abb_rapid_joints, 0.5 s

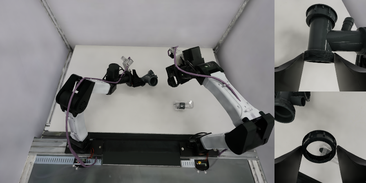R joints 20 81 75 -48 -7 -6, 317 -172 205, 52 31 -80, 49 -87 -2, 67. L joints -24 112 53 39 41 -30, 377 6 97, 39 -89 -25, -60 -45 67, 57. Camera -120 20 846, 49 1 -87, 2 -100 0
T_ROB_R: MoveAbsJ [19.7,81.0,75.5,-48.0,-6.8,-6.3], vmax, fine, tool0;
T_ROB_R: g_MoveTo 66.7;
T_ROB_L: MoveAbsJ [-23.6,111.7,53.3,38.9,41.2,-30.4], vmax, fine, tool0;
T_ROB_L: g_MoveTo 57.5;

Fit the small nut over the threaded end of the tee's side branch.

T_ROB_R: MoveAbsJ [36.0,82.0,79.2,-44.2,1.8,3.3], vmax, fine, tool0;
T_ROB_R: g_MoveTo 25.4;
T_ROB_L: g_MoveTo 17.0;
